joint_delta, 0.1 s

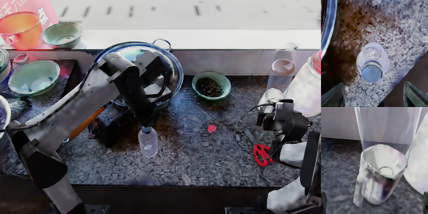R joints -22 89 22 52 -9 -14, 379 -433 122, 94 -21 -26, -16 -97 19, 98. L joints -43 100 109 -86 1 8, 256 66 250, 17 -18 -97, -77 -63 -2, 62. Camera -116 9 791, 60 2 -80, 2 -100 -1

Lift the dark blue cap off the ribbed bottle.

R491607497744492496500 L499501505482496510499
